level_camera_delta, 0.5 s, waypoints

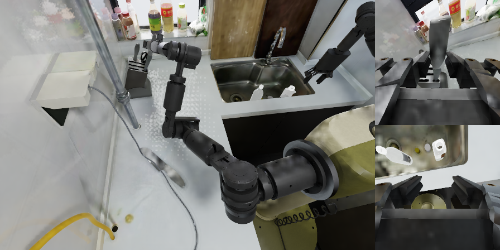R 688 669 752, 1 99 13, 100 0 -4, 58. L -164 487 791, -34 46 82, 90 40 15, 30. Camera 1008, 0 82 57, 100 0 0

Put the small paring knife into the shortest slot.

R500500500500500500501 L481535496501500500471
